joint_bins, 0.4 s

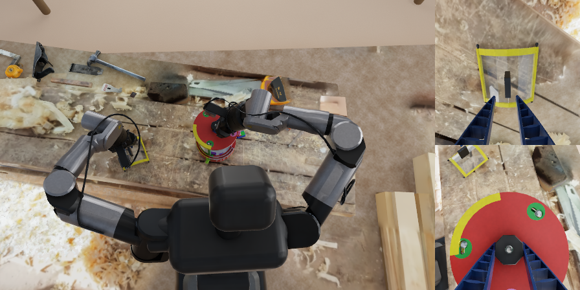R joints -109 -61 88 -108 75 -49 93, 395 10 224, 18 46 -87, 93 -37 0, 37. L joints -69 89 -75 -95 -81 -70 49, 365 399 94, -1 -2 -100, -34 94 -1, 29. Camera -14 33 1271, 30 -2 -95, -5 -100 1

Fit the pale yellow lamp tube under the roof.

132 130 127 133 123 127 113 0 128 128 128 128 128 128 128 74
